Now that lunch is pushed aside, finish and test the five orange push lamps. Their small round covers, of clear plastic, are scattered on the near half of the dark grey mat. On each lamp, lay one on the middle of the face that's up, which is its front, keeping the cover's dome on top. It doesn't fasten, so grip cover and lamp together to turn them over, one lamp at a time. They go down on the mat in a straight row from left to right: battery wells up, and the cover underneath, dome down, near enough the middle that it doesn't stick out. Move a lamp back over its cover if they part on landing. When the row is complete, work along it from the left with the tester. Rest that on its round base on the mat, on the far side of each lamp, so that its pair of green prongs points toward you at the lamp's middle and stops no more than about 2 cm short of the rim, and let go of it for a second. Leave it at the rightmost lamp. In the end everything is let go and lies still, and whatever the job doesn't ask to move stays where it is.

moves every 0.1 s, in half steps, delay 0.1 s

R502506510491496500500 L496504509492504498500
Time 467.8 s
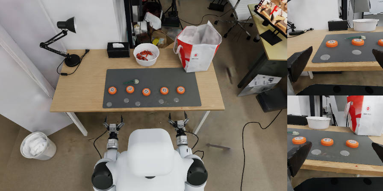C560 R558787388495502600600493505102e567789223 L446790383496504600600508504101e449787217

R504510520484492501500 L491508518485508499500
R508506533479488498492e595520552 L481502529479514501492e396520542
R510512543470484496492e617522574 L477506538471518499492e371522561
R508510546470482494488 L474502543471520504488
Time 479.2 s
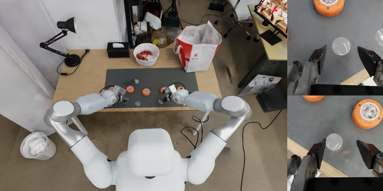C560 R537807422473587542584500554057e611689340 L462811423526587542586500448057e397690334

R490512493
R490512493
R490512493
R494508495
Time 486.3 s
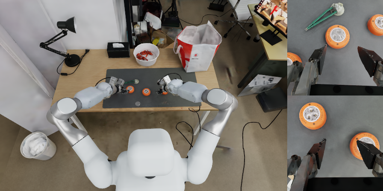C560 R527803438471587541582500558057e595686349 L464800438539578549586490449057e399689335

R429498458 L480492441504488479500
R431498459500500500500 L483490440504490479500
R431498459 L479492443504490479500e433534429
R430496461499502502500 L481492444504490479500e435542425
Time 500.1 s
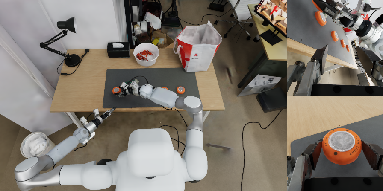C560 R442799436419550530535500594068e575734364 L447789395565518574543411484052e366721274

R541484467503478499490 L515516505491500482500e505478563
R540482469501478498490 L512514508491498482500e505500543
R541480453500472500490e537494489 L513504515489496472500
R541484471502480501490e534500490 L514504512493500479500
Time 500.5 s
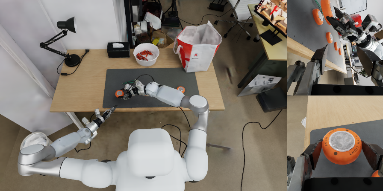C560 R450796427415550514516500599068e582730363 L450789397565511575527404491052e367716288

R533486474501484503490 L513508509493500483500
R526488466500480500490 L511504510493500483500e504518520
R529488474501482498490 L513502509495500484500e501522512
R524488483503488499490 L504502509496498485500
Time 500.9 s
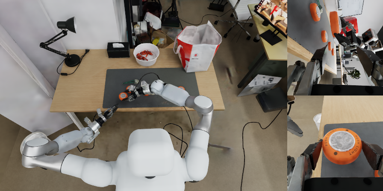C560 R457793420413550502502500600068e587729361 L452790399566505575513401496052e368716295

R519492489502492501490 L507504504496500489500
R514494489500492500490 L507502504496502494500
R512496490500492500490 L507500504498500495500e499516497
R513494493502494501490 L506500505499500493500e498518495
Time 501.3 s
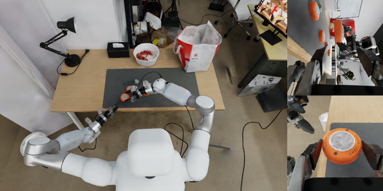C560 R461792417413550496495500600068e589728361 L453790401566502575506400498052e369719297

R514496494501494498490 L503502504497500492500
R513494493501494498490 L502500505496500494500
R510494494502494501490e506504496 L507500504498500495500
R507496495e506506496 L505500503
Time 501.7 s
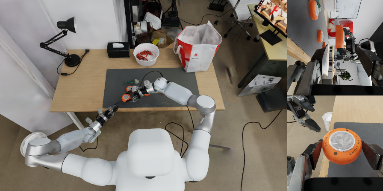C560 R463791415414550492491500600068e590727361 L453790401566500575501400499052e369721297

L504502500e497512492
Le496512489
hold
hold
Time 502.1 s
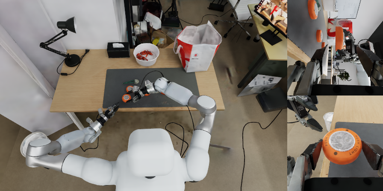C560 R464791414414550492490500600068e590728360 L454790402566500575500400499052e368722297

hold
hold
hold
hold
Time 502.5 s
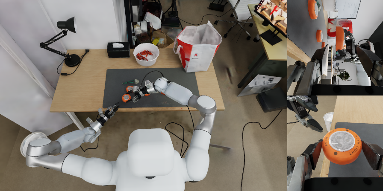C560 R464791414414550492490500599068e590728360 L454790402566500575500400499052e369722297

hold
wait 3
L516500517
L533498532
L545496540
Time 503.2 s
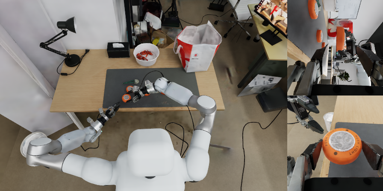C560 R464791414414550492490499599068e590728360 L456790403566500575500400500052e369723299

L542498541e510524529
L534500535e506530514
L524498528
L512500517500500500465
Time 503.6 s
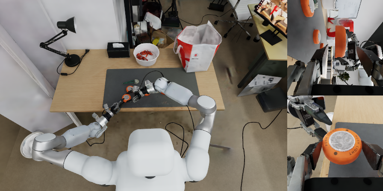C560 R464791414414550492490499599068e590728360 L464789410566500575500400500052e371726305

L503500508500500500465
L498502504500500500474
L499500502500500500492
L499500502500500500494
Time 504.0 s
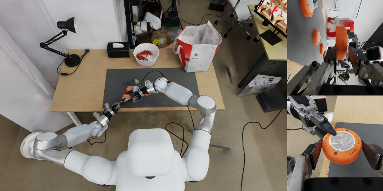C560 R463791414414550492490499599068e590728360 L465790412566500575500400500024e372727306

L499500502500500500494
L499500502500500500494
R502502501500500500522 L499500502500500500504
R500502500500500500522
R500502500498500499517
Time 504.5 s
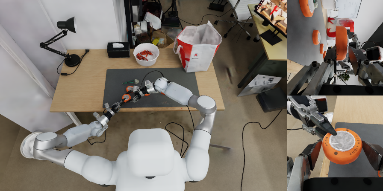C560 R464791414414550492490499599084e590728360 L465790412566500575500400500024e372727306

R500502500498500499505
hold
hold
hold
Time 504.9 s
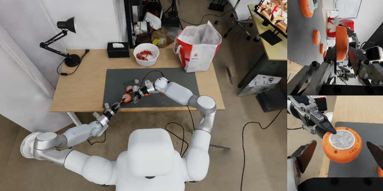C560 R464791415414550492490500600088e591727360 L465790412566500575500400500024e372727306

R529490501
R556478503
R560476510 Le495516484
R547478508 L500500500530500533500e495520482
R544482502 L496500500560498568500
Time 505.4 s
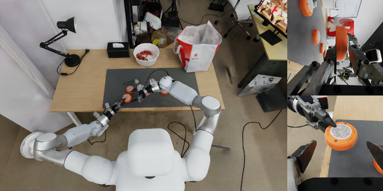C560 R473788415414550491490501600088e596726358 L466789412567500574505400495024e371728306

R531486504 L495500502568498579500
R512494504e512506495 L496498503569498577500
Re504508497 L499498502569500577500
L499500502568498579500e500506496
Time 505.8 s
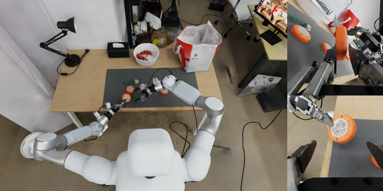C560 R477786415414550491490500599088e599725356 L465790411567500574559440447024e371728306

L496498504569498577500e497512487
L493494505573496579500
L493494505577498583500
L496492504582498587500e495516482
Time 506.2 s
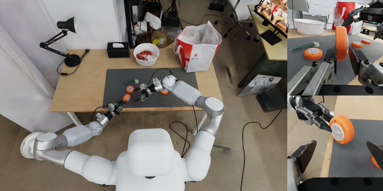C560 R477786415414550491490500600088e599725356 L465791411567502575574504433024e371728305

L497488505586500592500e494524477
L490486506593498595500e493524474
L487482507598498600500
L490482506598498600500
